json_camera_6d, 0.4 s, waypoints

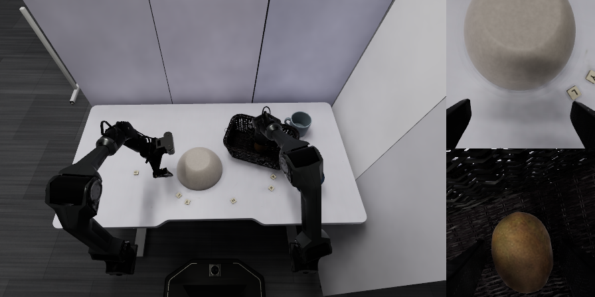R 167 -18 1084, 14 34 93, 81 51 -30, 71. L -210 54 954, 40 41 82, 20 83 -51, 100. Camera 946, 0 -53 -85
{"right": {"position": [0.167, -0.018, 1.084], "rotation": [0.572, -0.795, 0.199, 0.808, 0.505, -0.304], "gripper": 0.071}, "left": {"position": [-0.210, 0.054, 0.954], "rotation": [0.892, -0.374, -0.253, 0.204, 0.834, -0.513], "gripper": 0.100}}

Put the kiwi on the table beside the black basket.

{"right": {"position": [0.167, -0.016, 1.090], "rotation": [0.574, -0.795, 0.195, 0.808, 0.510, -0.295], "gripper": 0.070}, "left": {"position": [-0.210, 0.054, 0.955], "rotation": [0.892, -0.374, -0.253, 0.204, 0.834, -0.513], "gripper": 0.100}}
